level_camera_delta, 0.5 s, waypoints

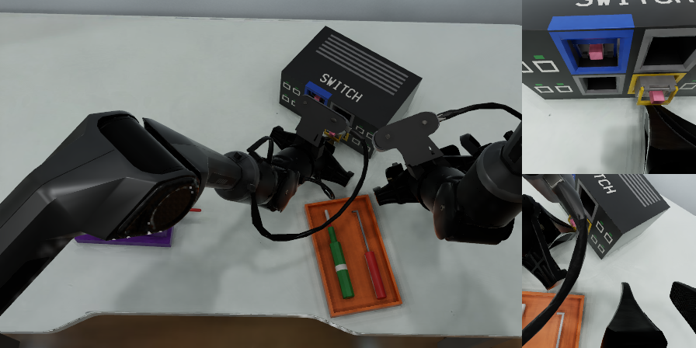R 230 608 349, 7 71 70, 92 -32 23, 47. L 119 692 433, 49 60 64, 79 0 -61, 0. Camera 707, 1 88 48, 100 -1 0

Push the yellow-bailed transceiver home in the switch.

R500500500500500499501 L494490490501500499500
